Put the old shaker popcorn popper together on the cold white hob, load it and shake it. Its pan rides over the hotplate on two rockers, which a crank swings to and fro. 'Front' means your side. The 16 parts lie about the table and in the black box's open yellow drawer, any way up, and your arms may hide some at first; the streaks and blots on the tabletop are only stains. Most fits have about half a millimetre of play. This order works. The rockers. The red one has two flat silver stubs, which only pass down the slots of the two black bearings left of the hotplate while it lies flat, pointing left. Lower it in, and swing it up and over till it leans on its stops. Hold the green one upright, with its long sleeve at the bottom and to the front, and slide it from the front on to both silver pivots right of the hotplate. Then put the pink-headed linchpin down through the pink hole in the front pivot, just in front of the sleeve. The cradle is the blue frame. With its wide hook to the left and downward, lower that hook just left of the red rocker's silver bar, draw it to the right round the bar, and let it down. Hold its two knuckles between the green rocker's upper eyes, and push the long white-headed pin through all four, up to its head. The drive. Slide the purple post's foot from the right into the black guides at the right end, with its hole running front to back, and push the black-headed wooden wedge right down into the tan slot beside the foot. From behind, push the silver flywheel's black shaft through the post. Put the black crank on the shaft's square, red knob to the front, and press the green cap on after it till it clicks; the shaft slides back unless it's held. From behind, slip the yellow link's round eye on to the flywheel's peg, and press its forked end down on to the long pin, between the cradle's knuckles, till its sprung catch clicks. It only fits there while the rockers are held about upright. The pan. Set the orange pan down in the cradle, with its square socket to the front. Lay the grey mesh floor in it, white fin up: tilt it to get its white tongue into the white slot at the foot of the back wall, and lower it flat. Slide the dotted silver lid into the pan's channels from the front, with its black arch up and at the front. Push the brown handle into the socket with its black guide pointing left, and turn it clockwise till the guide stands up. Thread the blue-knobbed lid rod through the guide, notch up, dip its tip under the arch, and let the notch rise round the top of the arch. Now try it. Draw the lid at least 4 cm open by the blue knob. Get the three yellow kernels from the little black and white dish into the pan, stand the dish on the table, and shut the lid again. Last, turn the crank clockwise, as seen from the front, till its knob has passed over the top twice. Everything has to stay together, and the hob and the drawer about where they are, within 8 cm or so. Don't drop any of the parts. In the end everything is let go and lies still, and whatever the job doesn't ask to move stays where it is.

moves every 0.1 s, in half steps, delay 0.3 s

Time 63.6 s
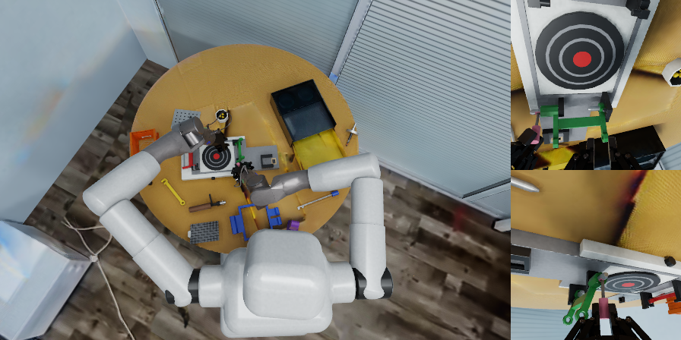C573 R484788343468574559412501453011e578705309 L474778363535590527472483594017e411688285

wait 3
R500508498
R502514498
R502516500
R500516500
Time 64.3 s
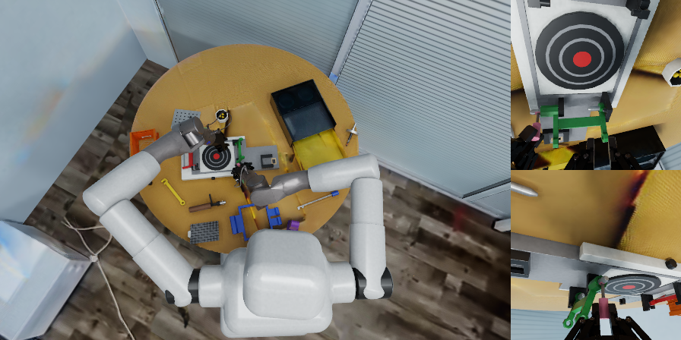C573 R484789343469574559412500453011e578707309 L474778363535590527472483594017e411688285

R500514500
R500510498
R500504498e502510500
hold
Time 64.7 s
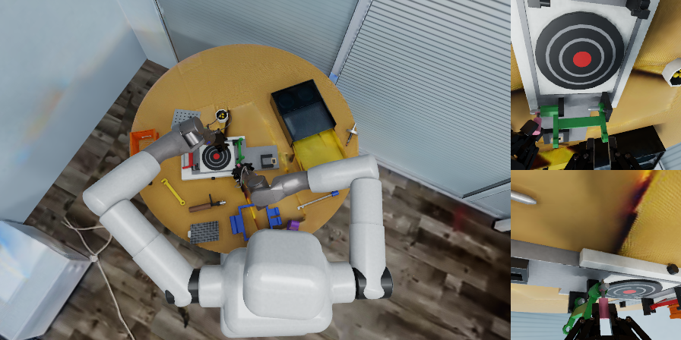C573 R484792343468574559412500453011e578708309 L474778363535590527472483594017e411688285

hold
hold
hold
R500502500498500500514
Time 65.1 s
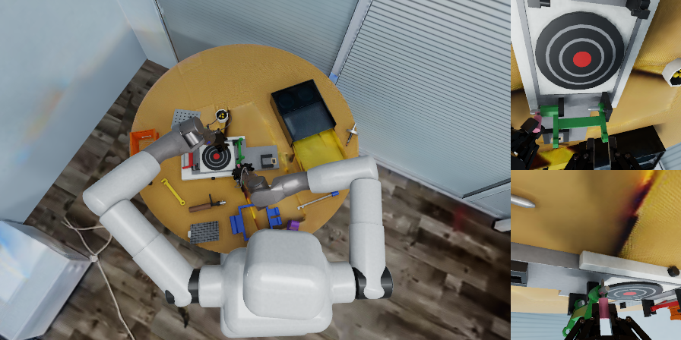C573 R484792343469574559412500453011e578709309 L474778363535590527472483594017e411688285

R500502500498500500509
R500500500500500500507
R502498504
R500498504
R500498504
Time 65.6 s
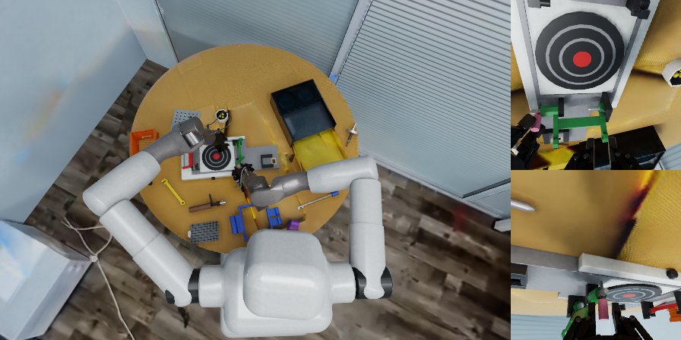C573 R484793343469575558412500453020e578709309 L474778363535590527472483594017e410688284

hold
R502498504
R502498504
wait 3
R504484496 L490502471496500500500
R507470488 L480506442494498500500
R503470488 L480506448494498500500
R508468495 L494510445494500500506
R518462499 L502514436492500501506
R518462503 L506516436492502501500e475516478
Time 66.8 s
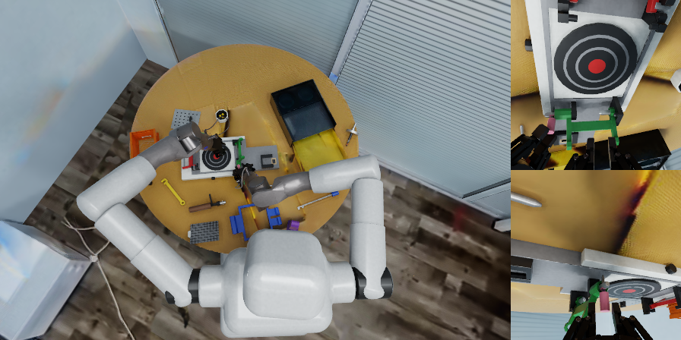C573 R485790342469575559412500453020e580707309 L472779357535590524471486595017e407687281

R527458514 L514516441494502502500e481518485
R536454525 L525518436494502502500
R536456529 L526518438492502503500
R538458533 L526518444494502504505
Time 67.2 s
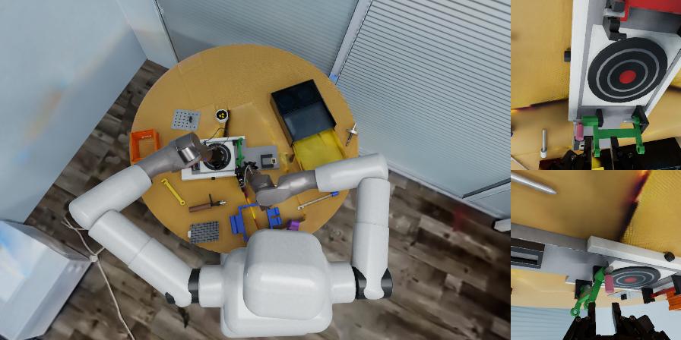C573 R489783342469575558412500453020e584703308 L472782345534592520471490595022e403689277

R542458537 L528518446494502506505
R547454543 L532520440494504506500
R530470528 L523512463
R511486511 L525514460496504504500
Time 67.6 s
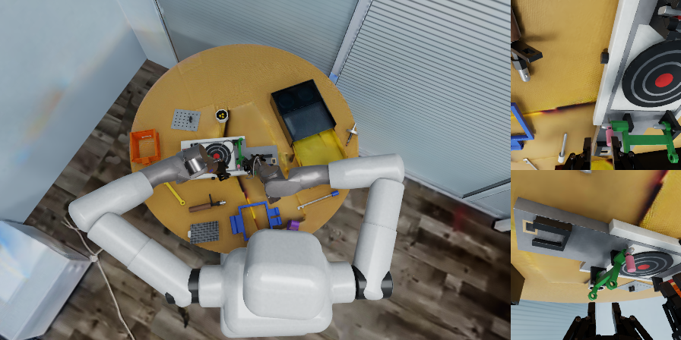C573 R496775348469575558412500452020e592698306 L476786334531594516472493596025e402690276

L532518450494502506500
L538520443494504506500
L540522447494504506500
L542522447494506506500
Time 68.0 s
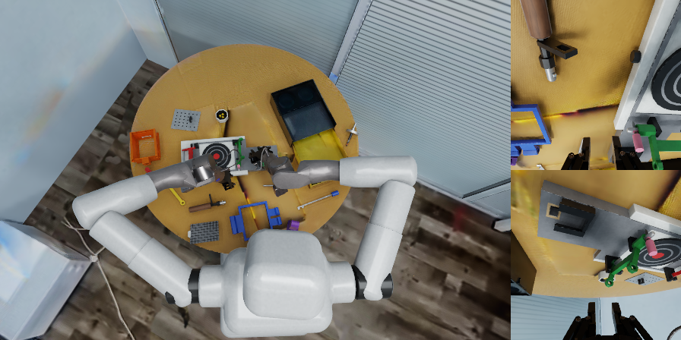C573 R501771352469575559412500453020e598695304 L481789325528595513473495596026e403691278

L542520451496506506500
L526510470
L524508476498504502500
L523510480498502504500
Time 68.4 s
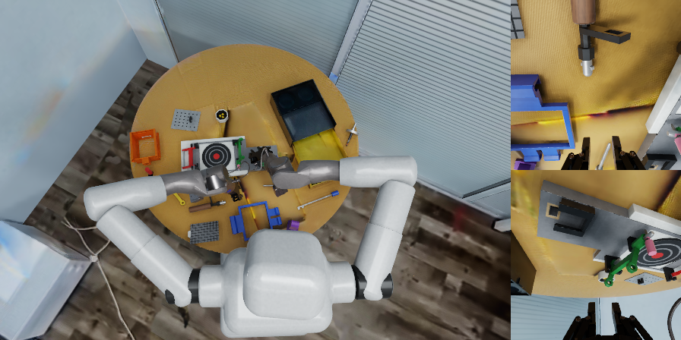C573 R501770352469575559412500453020e598695304 L488793316525596509475498597026e406693282

L526510478
L521508483498502502500e525488518
L515506485e525480516
L509504491500502504500
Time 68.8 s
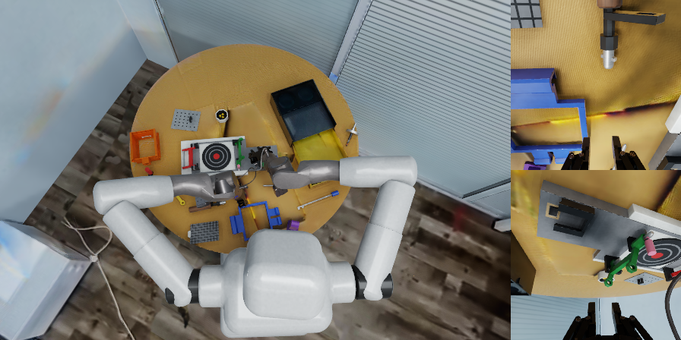C573 R501770352469575559412500453020e598695304 L493796310522597507477499597026e410695286

L509504491
L511504491
L513504489498502502500
L511504491e519486509
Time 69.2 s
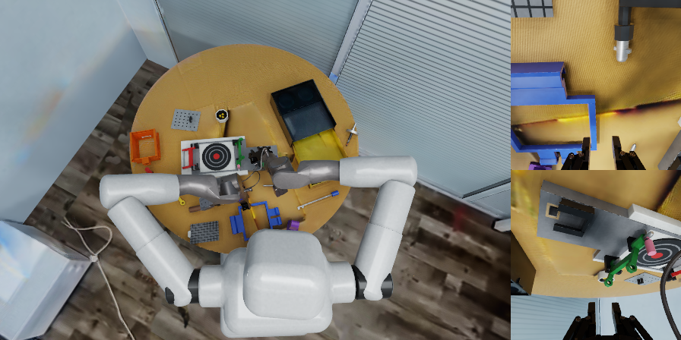C573 R501770352469575559412500453020e598695304 L496797307521598506477499597026e414693289

L506502496e514484505
L498500504
hold
hold
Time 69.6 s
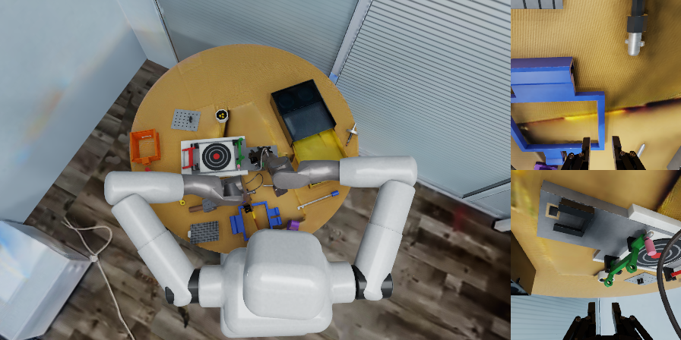C573 R501770352469575559412500453020e598695304 L498798305521598504479501598026e417693291

hold
L504516502500500500495
L506528502500500500495
L506532498
L504520498
L502516500
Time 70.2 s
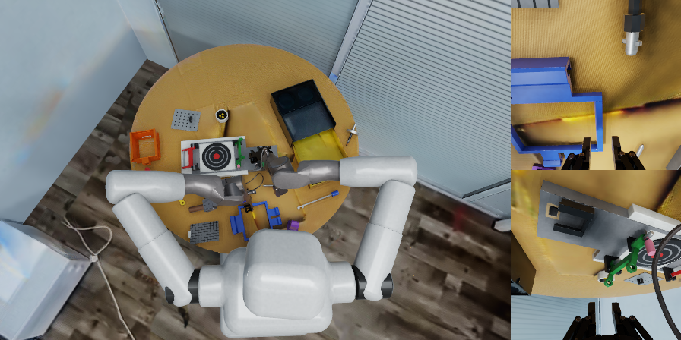C573 R501770352469575559412500453020e598695304 L499799306520598505479500598024e418692292

L502516502
L502518500
L502518500
L502512500
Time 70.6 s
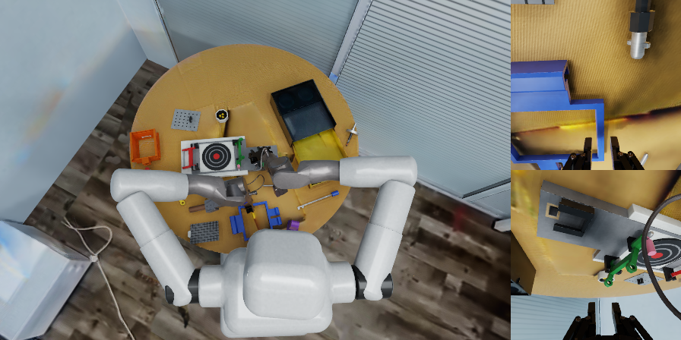C573 R501770352469575559412500453020e598695304 L499803306520598504479500598022e420695293

L502510500500500500491
L502512502500500500491
L502512502500500500494
L500508500500500500486
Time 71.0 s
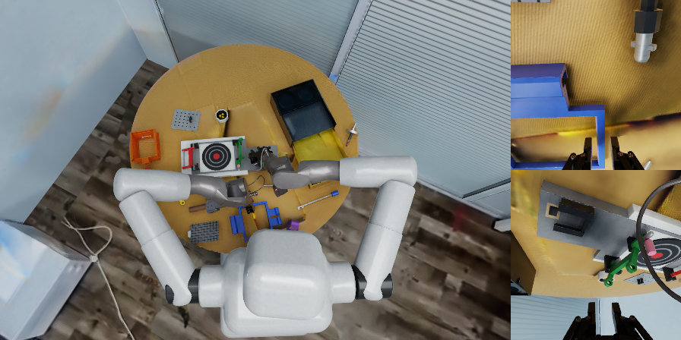C573 R501770352469575559412500453020e598695304 L500806306520598504479500598021e421697294

L500504500500500500486
L500502500500500500491
L500502500500500500491
L500502500500500500491
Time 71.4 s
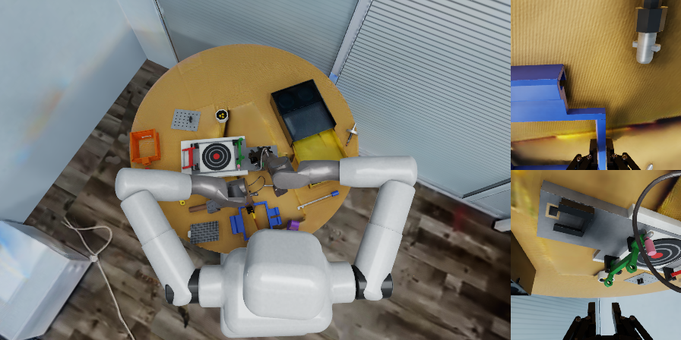C573 R501770352469575559412500453020e598695304 L500807306520598504479500598009e421697295

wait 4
R520500501501488492500 L498480504
R540502501503476484500 L495458508
R552500508505476482500 L491438519502502498491
R548500505503476484500 L488430527
R534498504503484488500 L488448525502500496491
R534498504503488490500 L488452533502500494491
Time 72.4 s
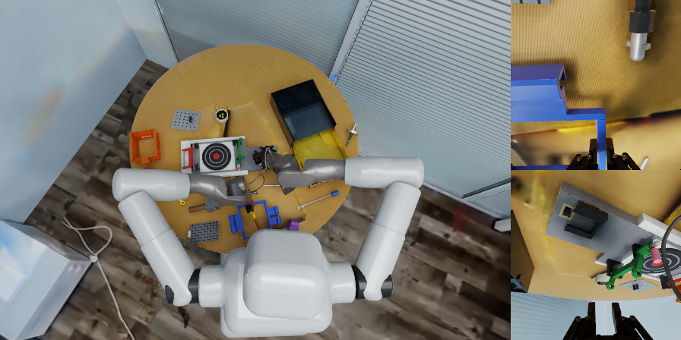C573 R505771352467576556418506443020e601693302 L499803306520598503479501598010e420695294

R532500500501482488500 L479448537502502494491
R536500505501484488500 L475444546
R522500506502492494500 L475448548502500496491
R510500505 L472450552502502494491
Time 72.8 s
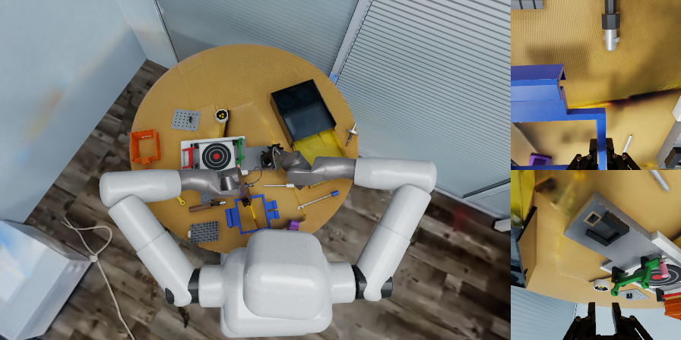C573 R512771352466578552428514432020e607690299 L497792311523597503481501598010e416688289

L470452556502500494491
L468454556502500494491
L468456558502500494491
L466460558502500494491
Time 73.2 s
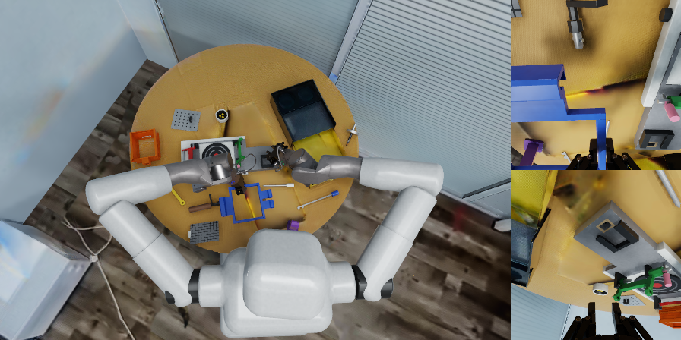C573 R516770352467579551432517429020e609689297 L492782320527596504483501598010e412683284

L466464560505500492491
L464468562503500492491
L464470562502500494491
L463476564502502494491e496518504
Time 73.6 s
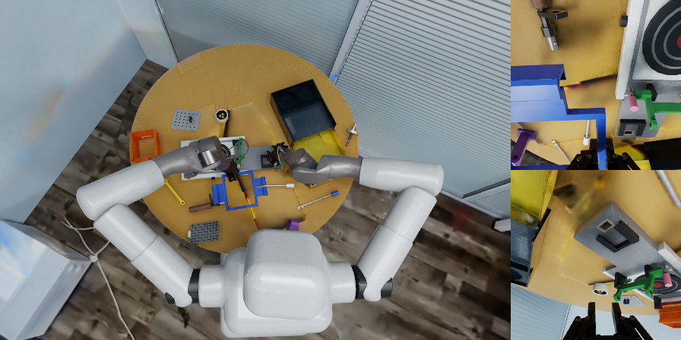C573 R516771352467579551432518429020e609689297 L486775329530595504484501599010e411680281

L463482566503502492491e495524508
L468486562503500490491
L463492564503500492491
L463498564500502494491
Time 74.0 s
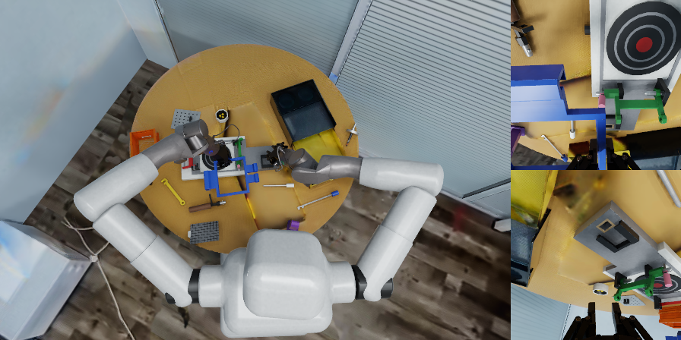C573 R516771352467579551432518429020e609689297 L478769342535593504487500599010e410680281

L463502564500500494491
L464512562502500494491
L464520562502502494491
L468520554500502494491
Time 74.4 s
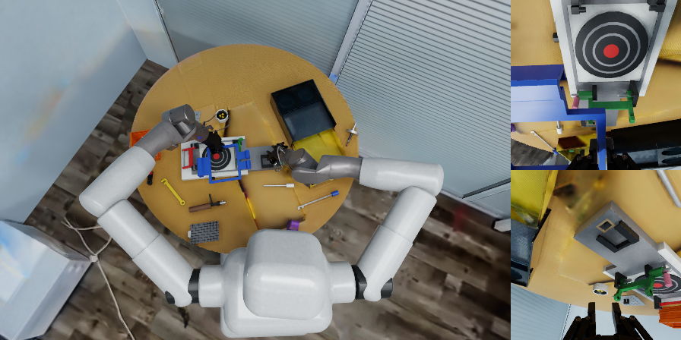C573 R516771352467579551432518429020e609689297 L471768354541591505488500599010e412684284

L479512537
L486514527500500496491
L490514525
L488518525500500496491
